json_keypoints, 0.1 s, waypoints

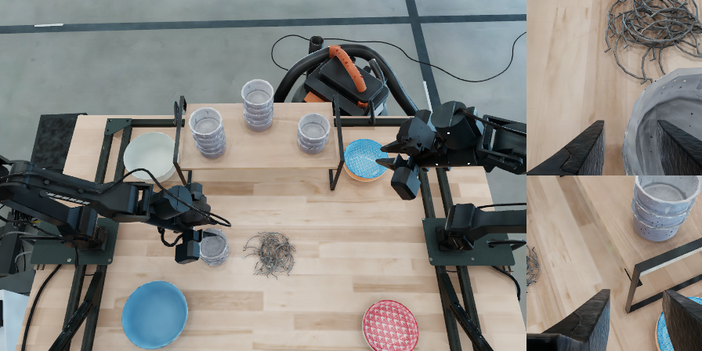R 105 -239 289, 32 66 -67, 90 -43 1, 27. L 7 146 100, 2 -65 -76, -100 -3 0, 27. Camera -298 4 1022, 44 2 -90, 0 -100 -2
{"right": {"points": [66.2, -319.1, 369.7, 83.7, -229.2, 288.6, 126.5, -249.4, 289.2]}, "left": {"points": [5.0, 224.6, 190.9, -16.0, 145.5, 100.1, 30.8, 147.0, 100.1]}}

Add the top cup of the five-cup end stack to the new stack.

{"right": {"points": [66.7, -318.5, 369.5, 83.5, -228.3, 288.6, 127.3, -248.9, 289.1]}, "left": {"points": [6.1, 228.1, 211.2, -14.9, 149.7, 119.7, 32.8, 151.3, 119.7]}}
